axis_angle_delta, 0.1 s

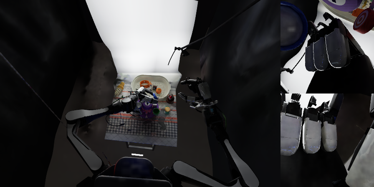R 413 -225 394, 14 99 4, -82 14 -55, 43, tips 35 106 72, 37 38 78, 22 74 7, 37 72 -7, 50 71 -23. L 451 -88 200, 8 -99 -13, 85 13 -50, 69, tips 21 -119 81, 21 -23 83, 19 -76 9, 34 -74 0, 49 -77 -18. Camera -94 -8 1162, 52 1 -86, 4 -100 1

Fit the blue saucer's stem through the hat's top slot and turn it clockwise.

right position: -1.9 3.8 -0.3; rotation: 0.94 0.27 -0.20 7.2; gripper: 6.8; thumb: -0.1 0.6 0.1; index: -0.1 -0.6 0.1
left gripper: 2.4
